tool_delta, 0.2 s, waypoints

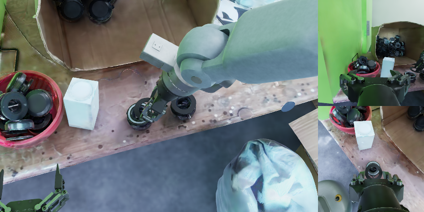R -25 868 438, -35 93 14, 39 1 92, 57. L -247 800 277, -10 24 96, 99 -1 11, 103. Camera 953, 0 89 45, 100 0 0

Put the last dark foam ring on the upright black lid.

R507500515500500500489
